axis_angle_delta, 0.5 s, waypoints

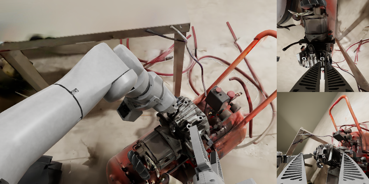R 588 64 702, 91 19 -37, -21 -56 -80, 118. L 693 168 694, 30 -30 -91, 71 70 0, 11. Camera 363 142 1353, 47 19 -86, 21 -97 -10

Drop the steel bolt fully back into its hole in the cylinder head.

right position: 0.0 0.0 0.0; gripper: 12.0
left position: 0.0 0.0 -0.6; rotation: -0.06 0.76 0.65 0.1; gripper: 0.5
